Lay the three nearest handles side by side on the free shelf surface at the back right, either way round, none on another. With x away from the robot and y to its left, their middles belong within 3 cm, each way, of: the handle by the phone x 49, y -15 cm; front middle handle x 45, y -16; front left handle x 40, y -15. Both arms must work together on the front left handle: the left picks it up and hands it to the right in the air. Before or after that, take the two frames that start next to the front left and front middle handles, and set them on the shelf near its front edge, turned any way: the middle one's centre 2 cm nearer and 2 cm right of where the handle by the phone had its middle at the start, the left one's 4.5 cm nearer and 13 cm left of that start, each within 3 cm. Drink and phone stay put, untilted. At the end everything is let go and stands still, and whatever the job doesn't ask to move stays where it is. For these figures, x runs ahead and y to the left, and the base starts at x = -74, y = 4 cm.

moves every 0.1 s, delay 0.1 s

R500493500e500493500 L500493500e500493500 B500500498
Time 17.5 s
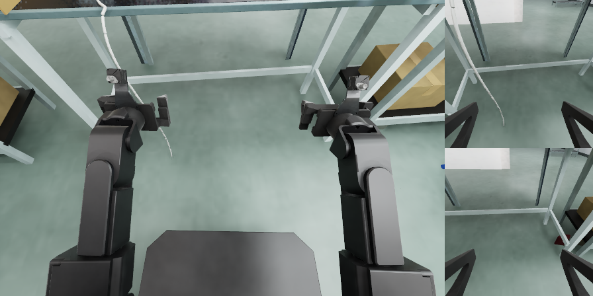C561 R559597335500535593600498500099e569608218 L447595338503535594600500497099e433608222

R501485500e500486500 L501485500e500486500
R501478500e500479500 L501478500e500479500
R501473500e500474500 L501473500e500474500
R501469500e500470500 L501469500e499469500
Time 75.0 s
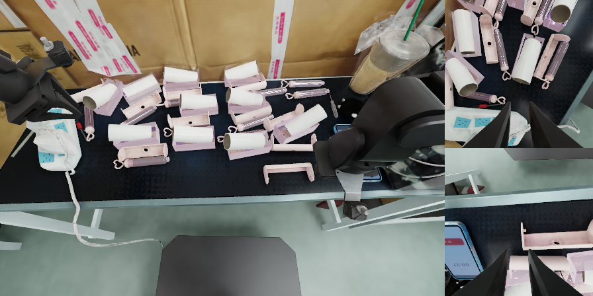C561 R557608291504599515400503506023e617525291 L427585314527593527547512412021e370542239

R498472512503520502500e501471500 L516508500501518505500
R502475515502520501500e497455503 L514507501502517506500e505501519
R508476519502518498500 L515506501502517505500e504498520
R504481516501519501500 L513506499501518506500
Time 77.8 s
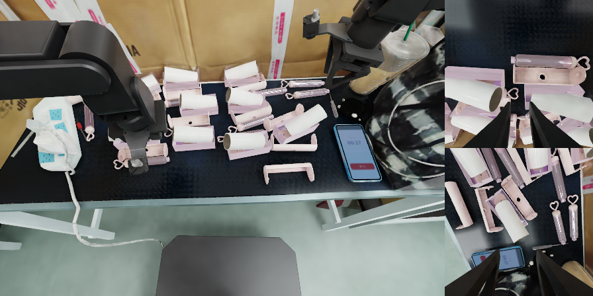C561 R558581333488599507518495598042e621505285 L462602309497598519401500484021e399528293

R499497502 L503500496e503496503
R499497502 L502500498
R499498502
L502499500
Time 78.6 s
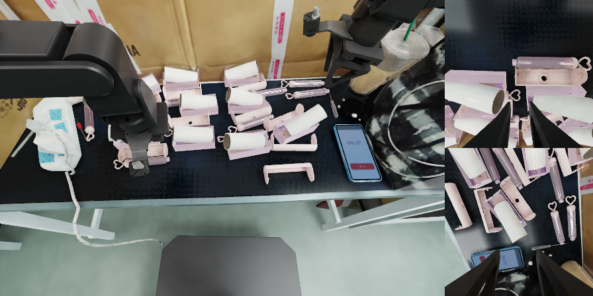C561 R558580333488599507519495598042e621505285 L462602309497598518401500486021e400526294

hold
L502506499
L503513498500501500500
L504522495e509501507
L502529492e511502508
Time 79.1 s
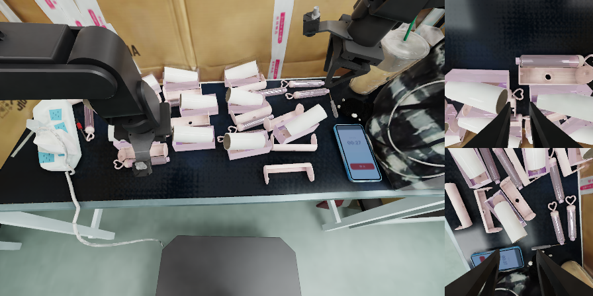C561 R557580333488599507519495598042e621505285 L464604309499598520401501488021e402527295

L497528496498500502500
L497523504
L496521502
L497521498e508503505
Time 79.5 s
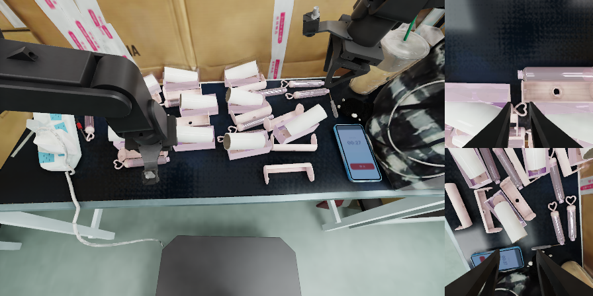C561 R557580333488599507519495598042e620505285 L465613309499598520401501489021e405528298

L498517499e509500506
L496514502
L497505505
L498502503
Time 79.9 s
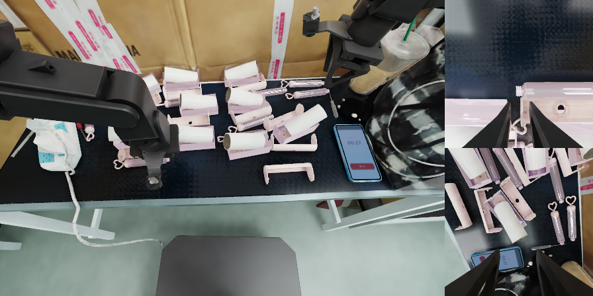C561 R557580333488599507519495598042e620505285 L464619308498598518401500488021e407529299

hold
hold
hold
hold
hold
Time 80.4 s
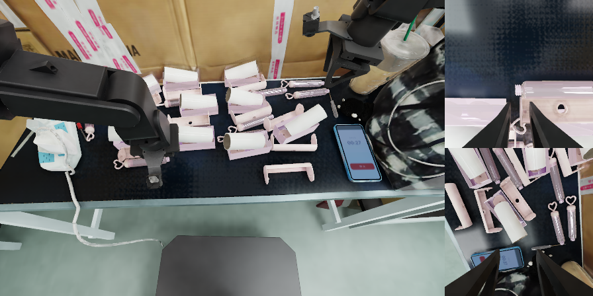C561 R557580333488599507519495598042e620505285 L464620309498598518401500488021e407529299

hold
hold
L500500500500500500479
L500500500500500500479
L500500500500500500493
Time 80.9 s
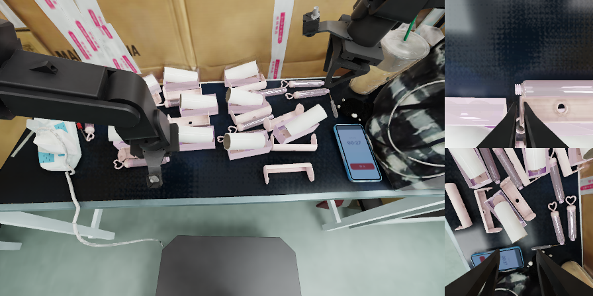C561 R557580333488599507519495598042e620505285 L464620309498598519401500488004e407529299

hold
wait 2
L500493498
L500487496
L502481490
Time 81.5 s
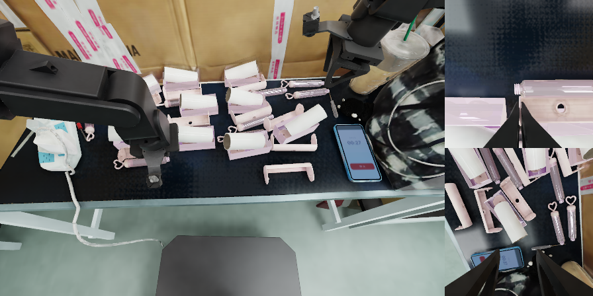C561 R557580333488599507519495598042e620505285 L463620309497598518401499488001e407529299

L505474488
L510477489e501487501
L513482490e507487506
L522488492
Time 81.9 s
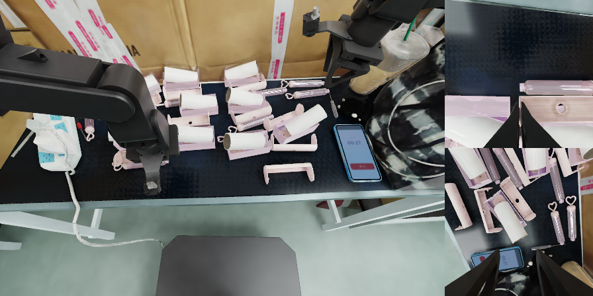C561 R557580333488599507519495598042e620505286 L466613304498598518401500486001e408527299

L536494486
L551496485
L557498483e560502528
L560500485e568499526
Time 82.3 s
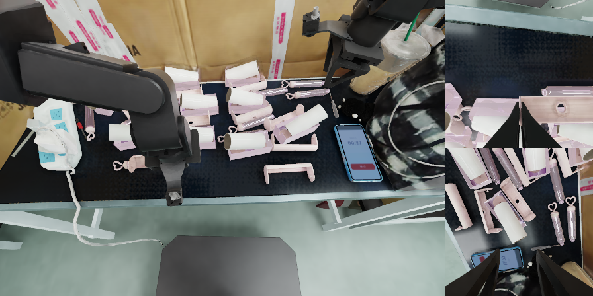C561 R557580333488599507518495598042e620505286 L481610297498598518401501487001e421528306

L555500487
L555499494
L554500495
L544500497
